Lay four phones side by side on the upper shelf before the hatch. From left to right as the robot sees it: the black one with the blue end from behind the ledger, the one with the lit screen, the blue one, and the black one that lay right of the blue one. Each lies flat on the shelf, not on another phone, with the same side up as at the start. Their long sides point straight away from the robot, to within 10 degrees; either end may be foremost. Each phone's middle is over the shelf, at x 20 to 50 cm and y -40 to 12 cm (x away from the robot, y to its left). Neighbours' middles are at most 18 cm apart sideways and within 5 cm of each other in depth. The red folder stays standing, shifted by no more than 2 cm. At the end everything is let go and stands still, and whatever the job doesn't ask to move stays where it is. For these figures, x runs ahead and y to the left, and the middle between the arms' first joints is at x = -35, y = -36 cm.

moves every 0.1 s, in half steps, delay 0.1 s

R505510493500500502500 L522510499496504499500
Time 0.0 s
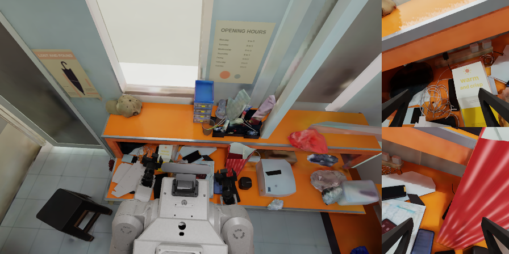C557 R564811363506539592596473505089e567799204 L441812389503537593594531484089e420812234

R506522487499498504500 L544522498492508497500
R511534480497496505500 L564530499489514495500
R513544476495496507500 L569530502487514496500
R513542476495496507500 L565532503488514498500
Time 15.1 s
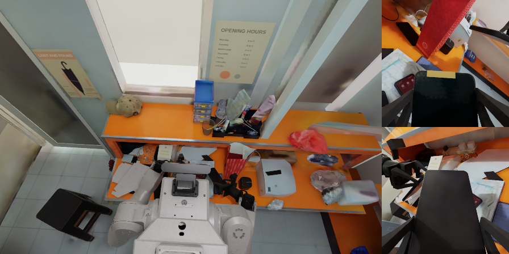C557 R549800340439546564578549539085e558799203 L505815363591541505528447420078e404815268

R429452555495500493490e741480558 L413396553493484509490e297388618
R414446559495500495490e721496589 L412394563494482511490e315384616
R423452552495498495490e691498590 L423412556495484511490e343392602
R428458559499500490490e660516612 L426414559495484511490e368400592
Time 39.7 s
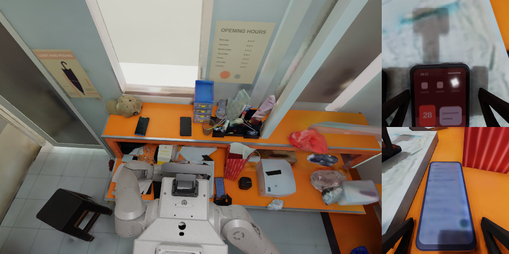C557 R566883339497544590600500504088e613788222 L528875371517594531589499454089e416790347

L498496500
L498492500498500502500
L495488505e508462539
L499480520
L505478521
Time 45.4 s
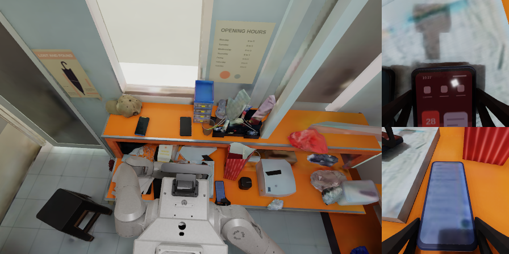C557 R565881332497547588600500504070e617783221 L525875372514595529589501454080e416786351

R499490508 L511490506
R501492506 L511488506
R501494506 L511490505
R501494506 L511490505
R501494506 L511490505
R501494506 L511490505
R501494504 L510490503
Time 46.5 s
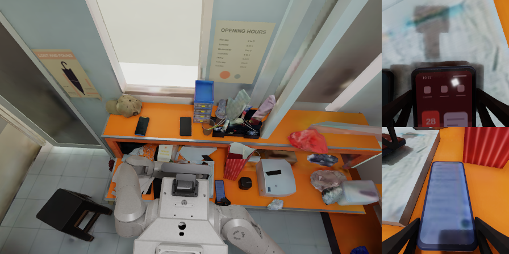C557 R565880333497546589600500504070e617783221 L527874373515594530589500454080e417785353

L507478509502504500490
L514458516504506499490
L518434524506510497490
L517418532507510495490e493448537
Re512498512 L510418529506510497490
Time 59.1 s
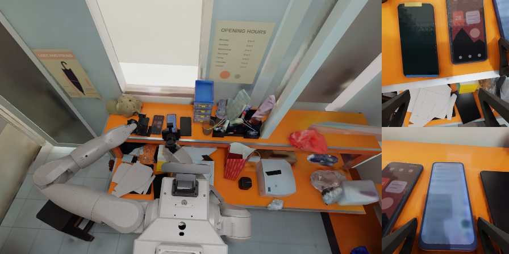C557 R470795431493545589600500508079e538816308 L426777414508591540598500481089e345724316

R502506500
R502506500
R503488495
R505468489504498499500
R524456468504492499500
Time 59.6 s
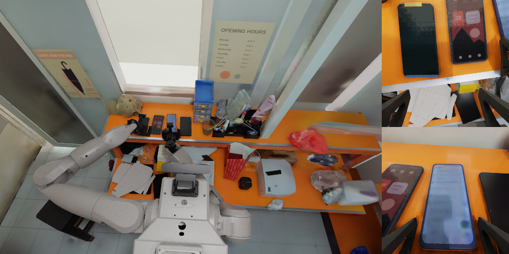C557 R471792430492543590600501508079e539816307 L426777414508591540598500481089e345724316

R544454453502488500500e534516467
R561472447500486498506e551518458
R565494448495486497506
R552504452495484497500
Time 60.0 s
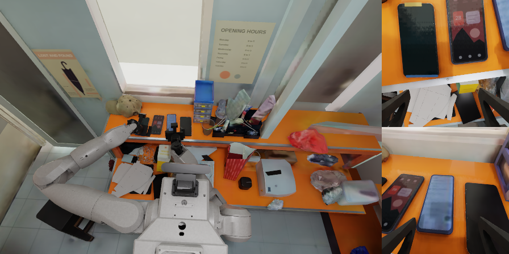C557 R480782421483541590598501518084e546818303 L426777414508591540598500481089e345724316

R548498457495486497500
R545496461497488496500
R540494470498490498500
R535500477497492496500
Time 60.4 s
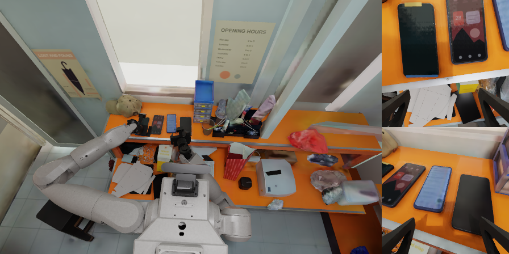C557 R487780413475542587596502527084e558819300 L426777414508591540598500481089e345724316

R526500484499494496500
R523498489499496496505
R516500488498496498505
R513500490
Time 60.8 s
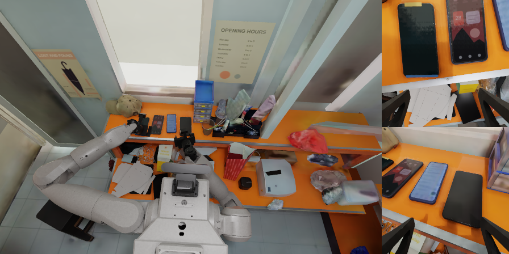C557 R492780410473544586595501530088e568817300 L426777414508591540598500481089e345724316

R515500492500496498500
R513500490
R515502490498496498500
R513504492e537490507
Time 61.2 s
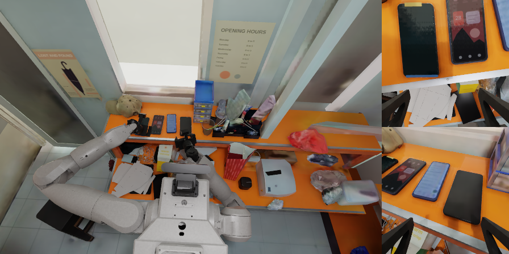C557 R492779408470543585595501533089e572817300 L426777414508591540598500481089e345724316

R510504497e529490508
R510502503
R504504501
hold
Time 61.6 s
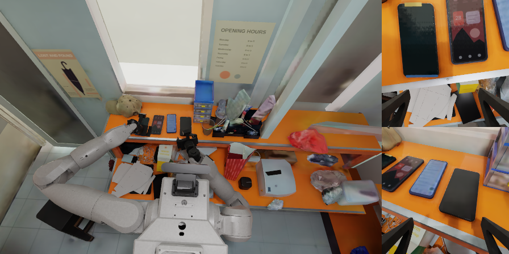C557 R495779408471544585595500532089e576815301 L426777414508591540598500481089e345724316

hold
hold
hold
hold
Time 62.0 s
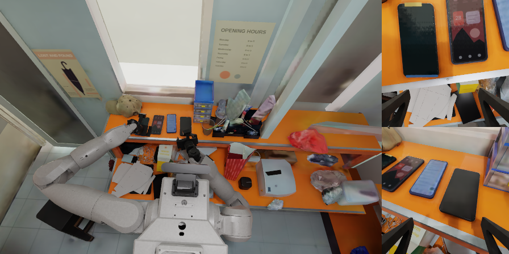C557 R495779408471544585595500532089e576815301 L426777414508591540598500481089e345724316

hold
hold
hold
hold
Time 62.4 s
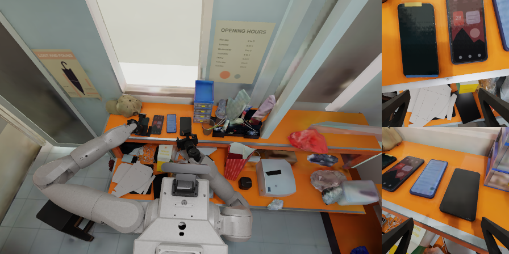C557 R495779408471544585595500532089e576815301 L426777414508591540598500481089e345724316

hold
hold
hold
hold
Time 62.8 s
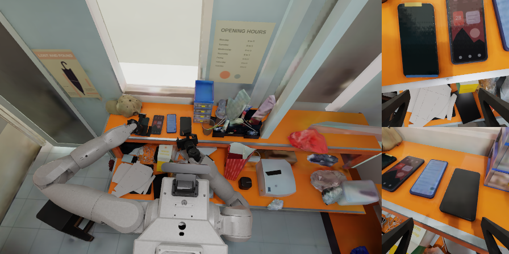C557 R495779408471544585595500532089e576815301 L426777414508591540598500481089e345724316

done
